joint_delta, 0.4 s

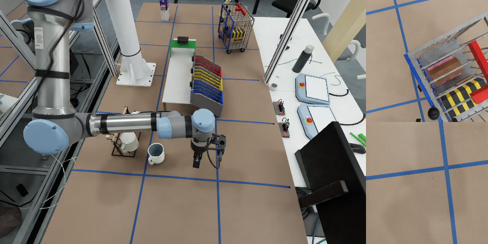R joints 85 -93 98 -89 136 16, 478 -762 199, 0 4 -100, -13 -99 -4, 88. L joints -77 -129 -92 -63 -134 -95, 672 460 361, 0 0 -100, 97 -24 0, 42. Camera 436 -1135 1007, -4 57 -82, 100 7 0

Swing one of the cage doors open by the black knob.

L527527510436508464484
